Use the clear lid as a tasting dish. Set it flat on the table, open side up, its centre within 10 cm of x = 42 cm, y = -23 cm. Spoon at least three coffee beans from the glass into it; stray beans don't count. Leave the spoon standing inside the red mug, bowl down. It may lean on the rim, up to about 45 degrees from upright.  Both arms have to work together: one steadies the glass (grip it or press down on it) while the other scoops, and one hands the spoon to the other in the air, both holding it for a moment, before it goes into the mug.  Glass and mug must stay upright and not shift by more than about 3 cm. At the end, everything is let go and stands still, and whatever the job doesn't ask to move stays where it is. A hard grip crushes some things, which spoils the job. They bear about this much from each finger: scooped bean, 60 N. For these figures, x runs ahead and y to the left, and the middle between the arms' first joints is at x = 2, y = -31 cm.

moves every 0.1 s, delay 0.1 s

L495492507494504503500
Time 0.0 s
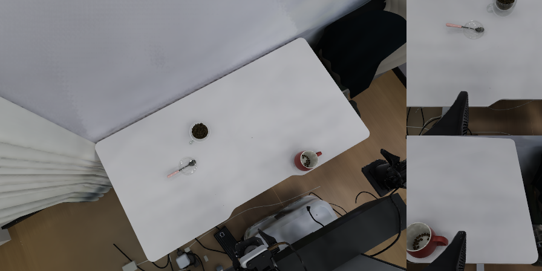C577 R671744296464564568587497549100 L538743216462567564585500552100

L490485513489508506500
L485478521486512508500
L482475526486514509500
L480478530486515509500
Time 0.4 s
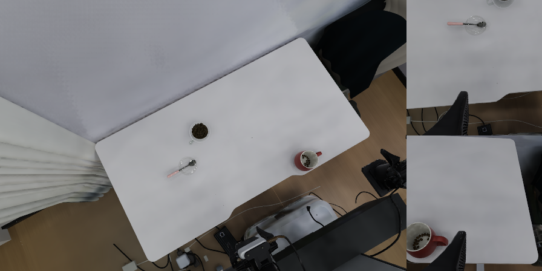C577 R671744296464564568587497549100 L535740220464573558590510543100

L478481532486516509500
L477485535487516508500
L476488537487516507500
L474492538488516506500
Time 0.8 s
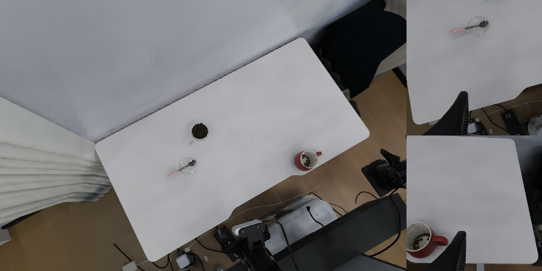C577 R671744296464564568587497549100 L528735230467580550594524524100

L472496538487516507500
L480497528492512505500
L481500528493511503500
L478504531491513503500
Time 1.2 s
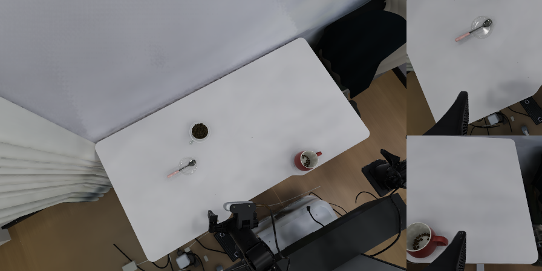C577 R671744296464564568587497549100 L521734240470585543595532505100

L481504528493511503500
L480507529493512503500
L478510530493512502500
L479509528493511503500
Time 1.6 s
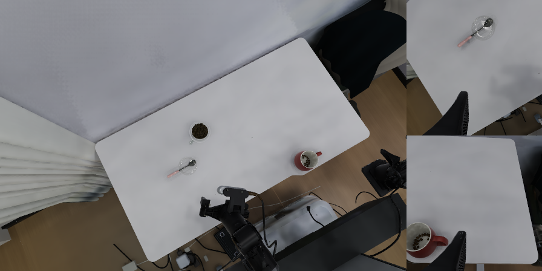C577 R671744296464564568587497549100 L515737248473589538593534488100

L479513528493512502500
L478517529493512502500
L479516527494512502500
L479520527494512501500
